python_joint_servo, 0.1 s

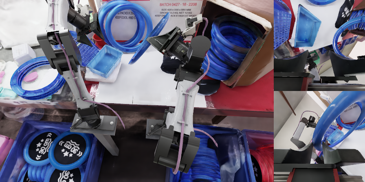R joints -13 41 35 22 -60 66, 228 -73 361, 65 74 14, 53 -33 -78, 34. L joints 17 107 115 -89 32 8, 339 204 255, 28 -47 -84, 4 -87 49, 80. Camera -260 -72 762, 53 8 -84, 10 -100 -3
right.servo_j([-0.225, 0.707, 0.604, 0.386, -1.056, 1.157])
right.gripper.move(0.034)
left.servo_j([0.291, 1.859, 2.005, -1.561, 0.552, 0.141])
left.gripper.move(0.080)

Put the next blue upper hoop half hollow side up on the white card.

right.servo_j([-0.225, 0.706, 0.603, 0.388, -1.056, 1.157])
right.gripper.move(0.000)
left.servo_j([0.176, 1.952, 2.003, -1.508, 0.795, 0.144])
left.gripper.move(0.082)
